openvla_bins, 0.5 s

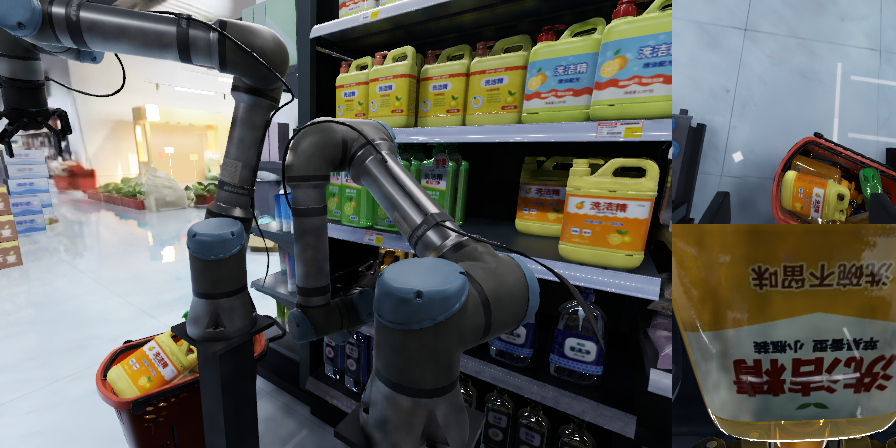R 172 115 1073, 55 -53 65, -81 -13 58, 36. L -713 -165 800, -24 85 47, 53 -29 80, 88. Camera 538, 0 -98 -21

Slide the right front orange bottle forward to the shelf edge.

128 127 128 129 128 128 152 128 128 128 128 128 128 255
